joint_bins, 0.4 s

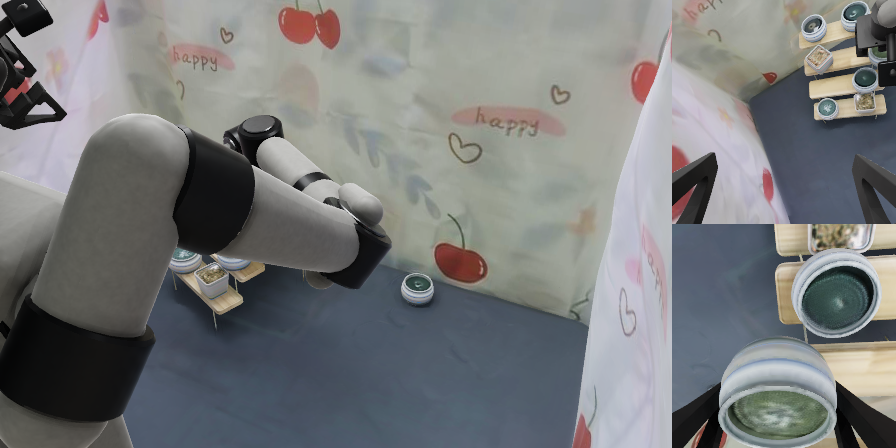R joints -48 12 -55 -89 -49 -9 -91, 477 64 202, 12 -7 -99, 40 92 -2, 63. L joints -152 100 -117 -134 89 56 7, 272 257 492, 76 2 -65, -31 -86 -39, 89. Camera -208 -458 818, 71 39 -58, 48 -88 0

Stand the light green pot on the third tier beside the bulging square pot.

119 102 130 167 128 110 136 63 128 128 128 128 128 128 128 254
